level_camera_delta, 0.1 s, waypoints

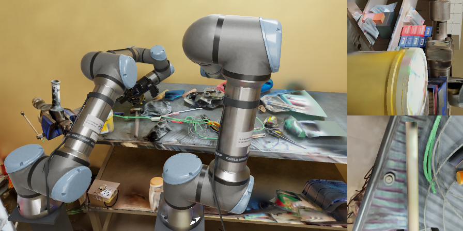R 310 674 1007, -2 100 -1, -27 0 96, 24. L -264 652 1154, -77 32 -56, -26 -95 -19, 19. Camera 790, 0 54 84, 100 0 0

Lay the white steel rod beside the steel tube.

R480490520501500500501 L499480500499500500501
